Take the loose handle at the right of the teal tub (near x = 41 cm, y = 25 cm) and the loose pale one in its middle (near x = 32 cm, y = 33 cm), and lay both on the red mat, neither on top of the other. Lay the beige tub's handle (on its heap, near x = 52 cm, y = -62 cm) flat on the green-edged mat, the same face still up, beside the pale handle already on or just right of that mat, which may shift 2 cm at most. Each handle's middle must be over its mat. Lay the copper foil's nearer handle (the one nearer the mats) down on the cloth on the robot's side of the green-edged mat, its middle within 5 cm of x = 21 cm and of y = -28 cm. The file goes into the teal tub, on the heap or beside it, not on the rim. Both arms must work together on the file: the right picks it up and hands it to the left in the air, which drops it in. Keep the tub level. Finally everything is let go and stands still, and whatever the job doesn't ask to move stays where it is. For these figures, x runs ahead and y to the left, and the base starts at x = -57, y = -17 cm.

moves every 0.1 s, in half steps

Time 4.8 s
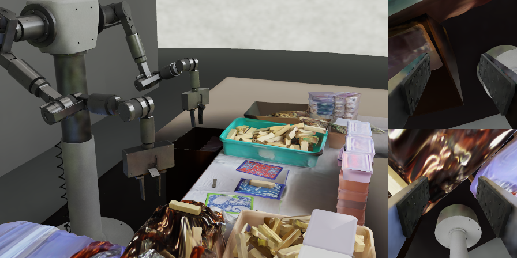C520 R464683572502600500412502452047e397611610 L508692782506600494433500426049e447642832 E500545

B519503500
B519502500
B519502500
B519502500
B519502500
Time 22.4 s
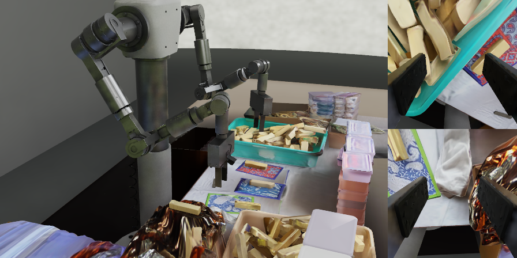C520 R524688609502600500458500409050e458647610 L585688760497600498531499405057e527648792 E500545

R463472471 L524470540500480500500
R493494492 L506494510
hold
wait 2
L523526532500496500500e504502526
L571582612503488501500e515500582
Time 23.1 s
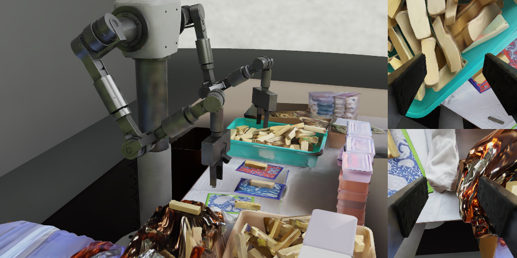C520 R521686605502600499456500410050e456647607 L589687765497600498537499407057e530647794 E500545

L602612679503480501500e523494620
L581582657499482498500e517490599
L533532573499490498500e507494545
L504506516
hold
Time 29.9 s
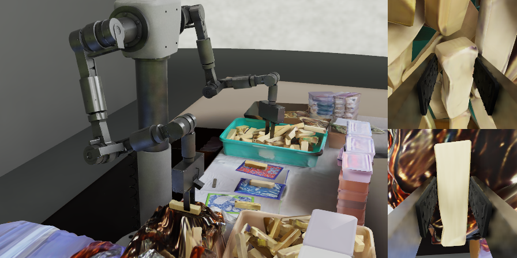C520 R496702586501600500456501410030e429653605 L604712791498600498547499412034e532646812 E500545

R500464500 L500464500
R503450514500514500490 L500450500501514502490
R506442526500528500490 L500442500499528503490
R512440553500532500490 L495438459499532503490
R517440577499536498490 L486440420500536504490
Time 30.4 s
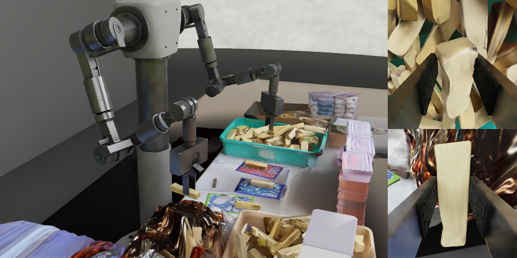C520 R497688595501600500438500421030e437652611 L602698786495600499528500404034e537644811 E500545

R519440587499536498490 L485440405500538504490
R518440587500536500490 L486438407500536504490
R520440586500536500490 L486438407500536504490
R520440585500536500490 L486438407499538503490
R510464550500518500490 L492466445498522501490
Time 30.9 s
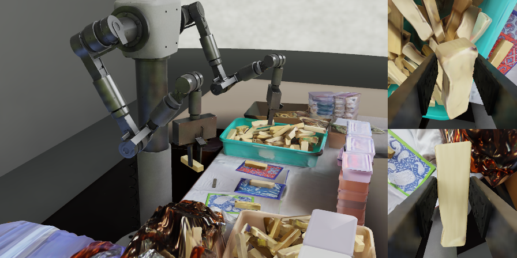C520 R502672618501600499417500445030e451650628 L598682761491600501494500400034e546638798 E500545

R503492514 L499492485
hold
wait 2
L501508485e501498491
L500532444501508502490e503496473
L495560397498516501490e501494452
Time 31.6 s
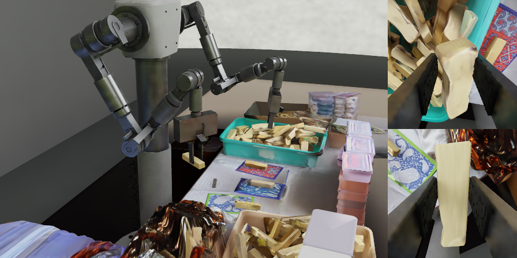C520 R502671619501600499417501445030e453649629 L597687752490600501489500401034e547637792 E500545

L485580365497520499490e497492435
L474588349497524499490e497488424
L468586354499526496490e496484422
L467576374498524494490e495482431
L471558402498518494490e494484445
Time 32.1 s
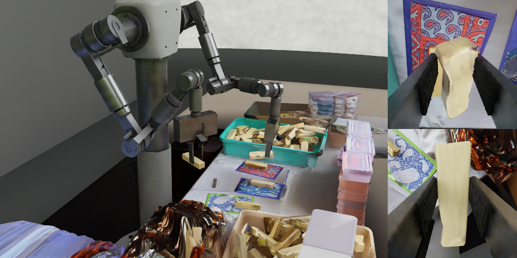C520 R502671619501600499416501445030e453649629 L589709716493600501468499405034e545634776 E500545

L482534443500510496490e496488463
L494512479e501494485
L499502496
hold
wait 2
R503506501502504499490e496502506
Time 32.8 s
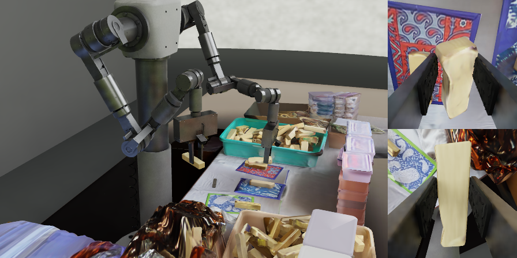C520 R503672619501600499416501446030e452649631 L588712711495600502464500407034e545633771 E500545

R512522508502514499490e488502524
R520544518500526500490e479502545
R523564527498536501490e470500561
R523580536498542501490e462498575
R517590545498544501490e459492582
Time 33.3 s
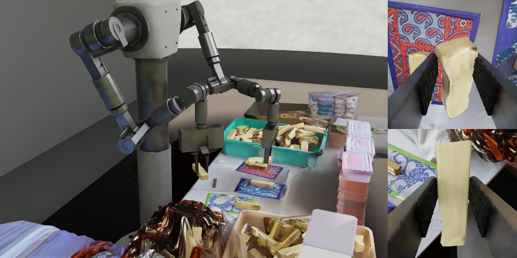C520 R508687624501600498403501475030e446649643 L588712711495600502464500407034e545633771 E500545

R510594554498544501490e458488585
R504594561498542501490e459484582
R498586561498538501490e462480575
R494570558497530499490e467480564
R495552547497520499490e476482548
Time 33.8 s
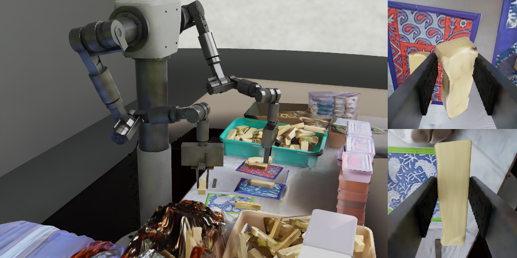C520 R509710639501600495401501511030e437645662 L588712711495600502464500407034e545633772 E500545

R494530530500512500490e487488528
R499510513e495496510
hold
hold
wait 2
R499510503 L502506499501500502490
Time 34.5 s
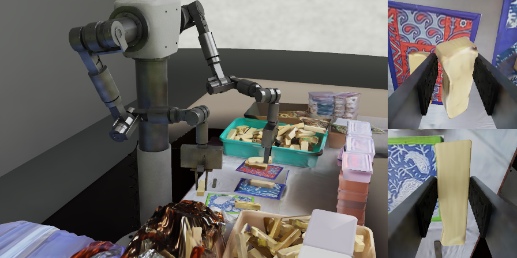C520 R509713642500600495401501515030e435644665 L588712711495600502465500406034e545633771 E500545

R500520504 L502514499501500504490
R500522504e488520464 L501516497500502506490
R500522504e488526451 L501516497e523484500
R498524501 L502514499501500504490e524484501
R501522502498498501490 L503516501502500506490
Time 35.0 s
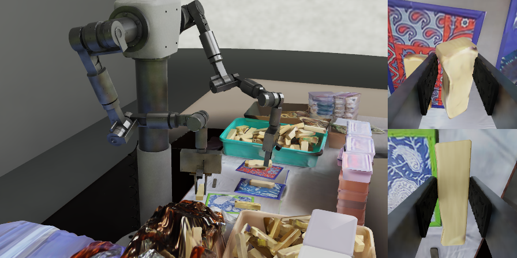C520 R508719644499600495401500515030e433647659 L588717711490599503464500407034e549629770 E500545

R499522503e492518462 L501516497501500504490
R500522504e490522452 L499516498501500504490
R499522498 L502516499
R499522498 L502514499e515490501
R500520500e496510472 L500514500e515490505
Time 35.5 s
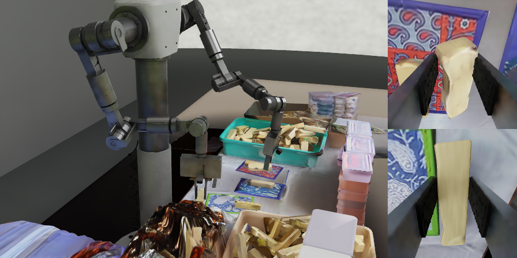C520 R508725645500600495401500515030e432649653 L588721710488599504464499407034e551627768 E500545

R500516500e495512465 L502514499
R500512496 L500512500
R501510497 L500510500
R500504500500500500515 L500506500500500500515
R500500500499500498515e497506486 L500502500500500500515
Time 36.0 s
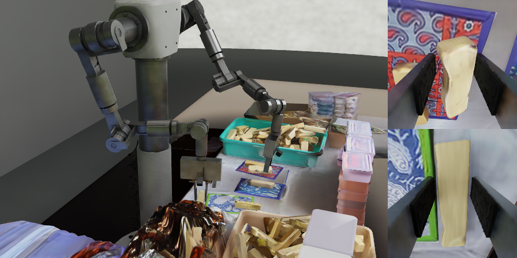C520 R508727645500600495401500514040e431651649 L589723711488599504465499406044e552626768 E500545

R500500500499500498508e497506486 L500500500500500500509
hold
hold
hold
R500482500 L500482500
R500466500 L500464500
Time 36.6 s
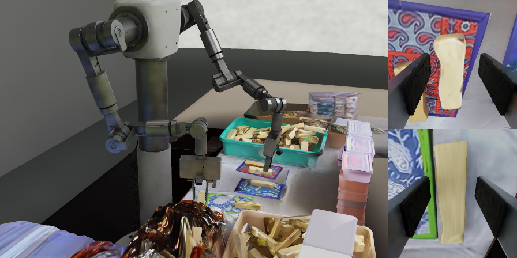C520 R507726645500600495401500515045e431651647 L589722710488599504464499407048e552626768 E500545

R506452515503498501494 L501452504495512498500e518506540
R511442528504498500494e522500490 L504444509492524495500e521512560
R524440557506498498500e532496499 L509442524488530492500
R534442577506496498500 L512444532486534492500
R521466550 L507472523494518496500
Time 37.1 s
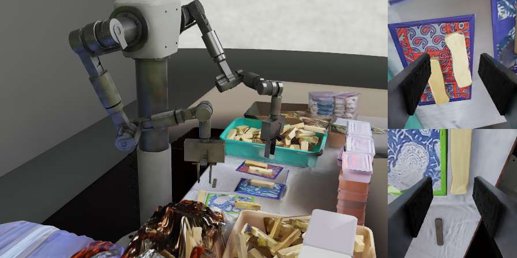C520 R513710656501600499401501512040e438650650 L591706714494600496444494418048e557629783 E500545

R505492513 L503496507
hold
hold
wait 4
R511506517e510500498
R534520560503496497500e529498491
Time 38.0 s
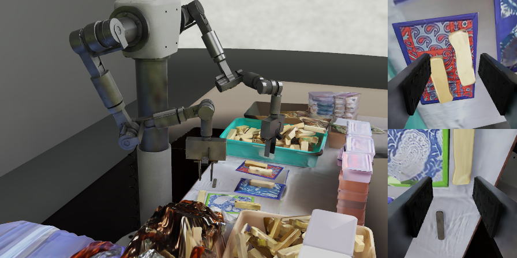C520 R515711661501600499401501512040e441649650 L591705715494600496443494418048e557629785 E500545

R551538600505494496500e549496483
R547554611e564492477
R533562590500500500500e566488477
R519560555497504503500e556488478
R509542522e539490485
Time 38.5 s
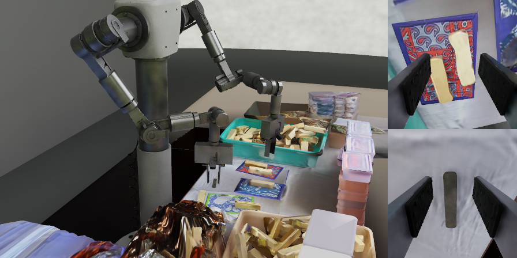C520 R523726682500600500401500513040e454647645 L591705715494600496443494418048e557629785 E500545

R504514505e514498492
hold
hold
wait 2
R502504499
R503506497
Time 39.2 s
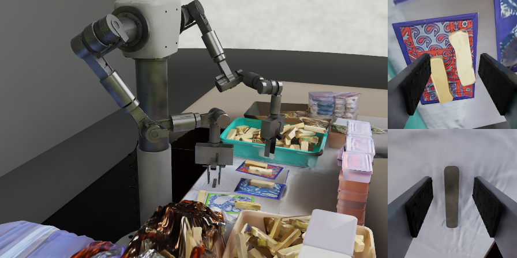C520 R523727683500600500401500513040e456646644 L591705715494600496443494418048e557629785 E500545

R501504497
R501504497
R501506497e511500483
R503506497498500501500e514500480
R502504495
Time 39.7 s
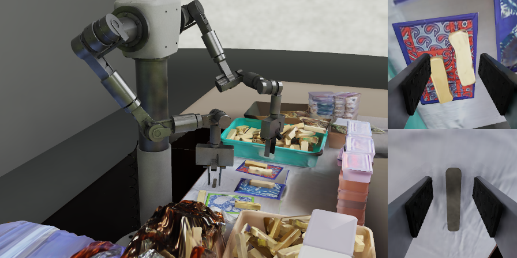C520 R524728683500600500401500513040e458646642 L591705715494600496443494418048e557629785 E500545

R501504497
R500506500
R500506500
R500506500
R500506500e507500484
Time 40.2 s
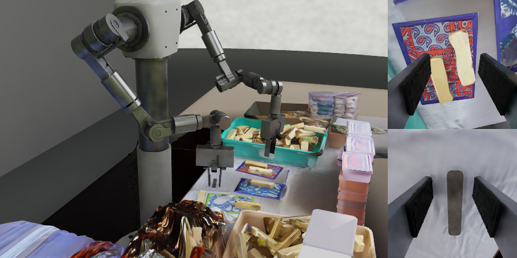C520 R524729683500600500401500513040e458646642 L591705715494600496443494418048e557629785 E500545

R498506501e508502482
R501508497
R500508500
R500506500
R500500500
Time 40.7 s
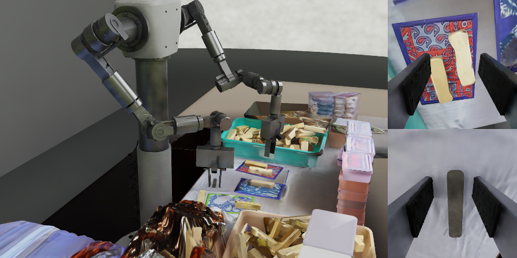C520 R524730683500600500401500513039e460646640 L591705715494600496443494418048e557629785 E500545

R500500500
hold
hold
R500500500500500500462
R500500500500500500462
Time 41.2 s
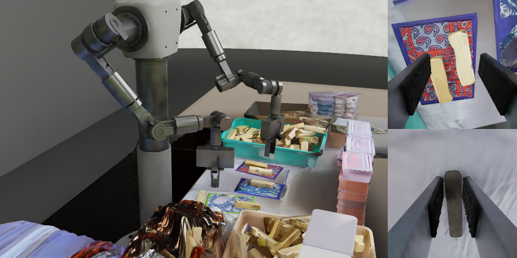C520 R525730683500600500401500513017e460646640 L591705714494600496443494418048e557629785 E500545

R500502500500500500482
R500500500500500500486
R500500500500500500486
R500500500500500500486
R500482500
R500464500
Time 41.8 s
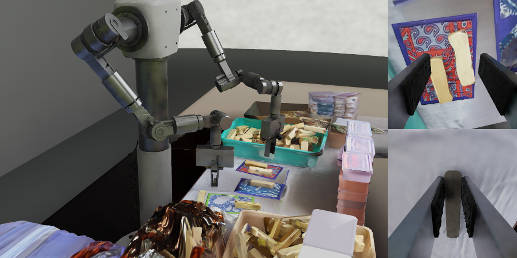C520 R524728683500600500401500512015e460646639 L591705714494600496443494418048e557629785 E500545

R517452494506500500490
R534444487515498499490
R547440482518496497490e533492451
R554440479521496498490e540486448
R557440476521496498490
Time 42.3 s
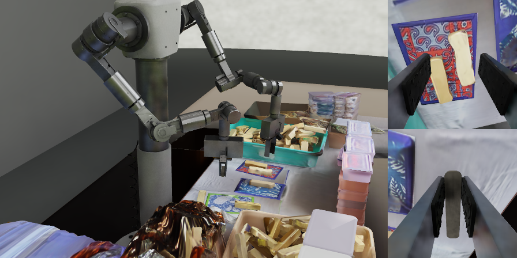C520 R534713679501599515400499509015e467644630 L591705714494600496443494418048e557629785 E500545

R556438478521498498490
R556438478521498498490
R556440478520496497490
R556440478520496497490
R556438478521498498490
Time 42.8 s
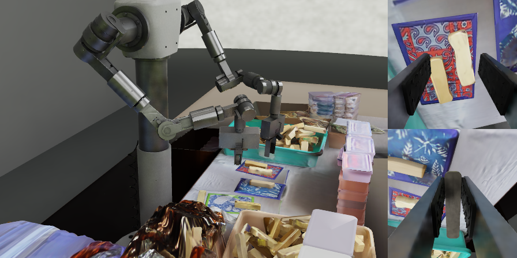C520 R550696674502594534400500506015e476639622 L591705714494600496443494418048e557629785 E500545

R532464488511498500490
R509492496
hold
hold
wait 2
L493496494497508499500e496504501
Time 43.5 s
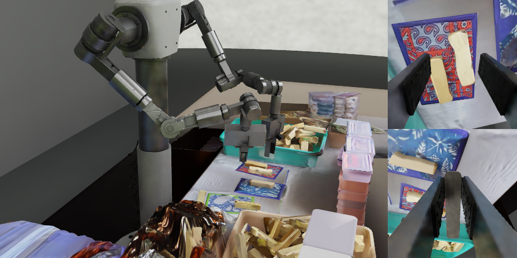C520 R553693671503593536400501506015e480636620 L591705714494600496442493419048e556630785 E500545

L478490476492526495500e488512507
L457482455484546491500e479522512
L433474442478560487500e470530518
L415462434473570485500e464534523
L402454435470574484500e460536524
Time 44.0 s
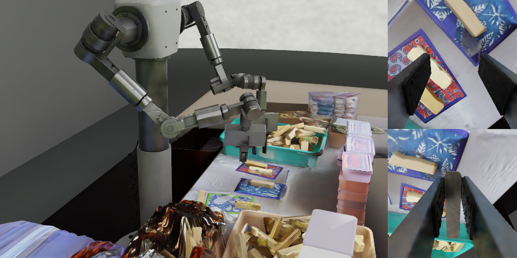C520 R553693671503593536400501506015e480636620 L577698701499598481411490454048e551635788 E500545

L396446442469570482500e460534524
L403444454472560483500e463528521
L421454468478546487500e470522516
L452472482486526492500e482512509
L483490494495508498500e494504502
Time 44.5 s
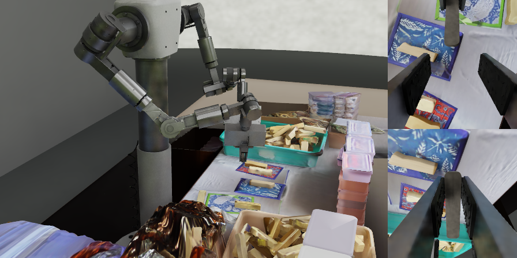C520 R553693671503593536400501506015e480636620 L554685690498591460400499504048e542642793 E500545

hold
hold
hold
hold
L500504489500500500486
L501508480500500500486
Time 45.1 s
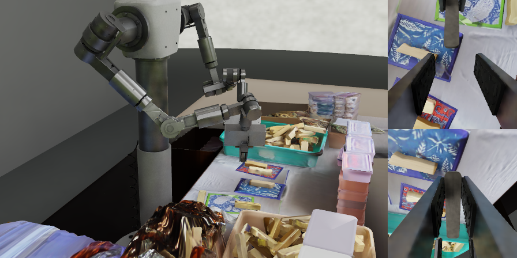C520 R553693671503593536400501506015e480636620 L554686689498591459400499504037e541642792 E500545

L500508477500500500495e467512464
L500508477e459516460
L497510475
L500508477
L500508477
